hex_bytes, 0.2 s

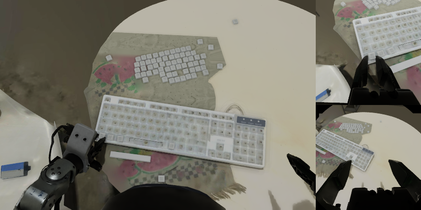R 294 509 116, -29 61 74, 94 4 33, 82. L -152 674 186, 36 62 69, 89 0 -46, 16. Camera 699, 0 92 38, 100 0 0

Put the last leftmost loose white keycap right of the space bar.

8008008008008008000008038017FD800800800FD3
